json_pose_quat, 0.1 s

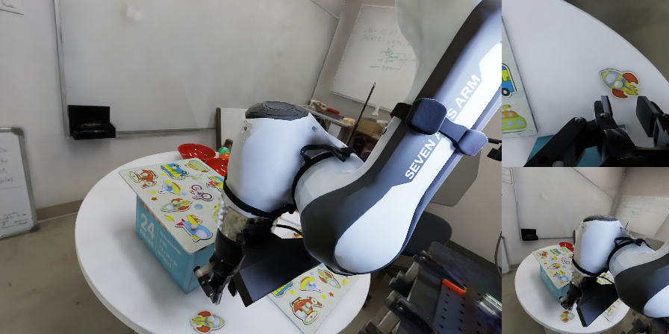R 428 256 96, 3 -4 -100, 16 99 -4, 31. Camera 254 499 485, 56 -72 -42, -69 -68 24
{"arm": {"position": [0.428, 0.256, 0.096], "rotation": [0.017, 0.082, 0.996, -0.020], "gripper": 0.031}}

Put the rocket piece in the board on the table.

{"arm": {"position": [0.434, 0.263, 0.055], "rotation": [0.026, 0.138, 0.990, -0.008], "gripper": 0.030}}
